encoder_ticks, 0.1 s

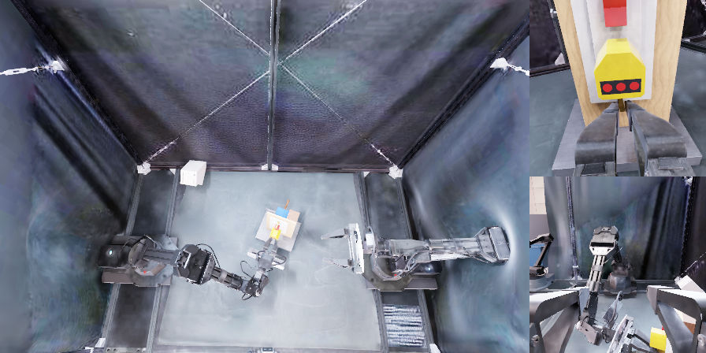R joints 0 -56 68 -1 -16 1, -7 -174 314, -2 100 4, 100 2 1, 58. L joints -15 46 9 94 86 -142, 91 -23 74, 93 -36 -1, -36 -93 -3, 5. Camera -219 18 1251, 44 0 -90, 2 -100 1
2048,1408,2823,2031,1869,2062,58,1880,2567,2147,3120,3026,428,5

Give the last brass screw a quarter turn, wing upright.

2048,1408,2823,2031,1869,2062,59,1881,2565,2148,3122,3025,427,19
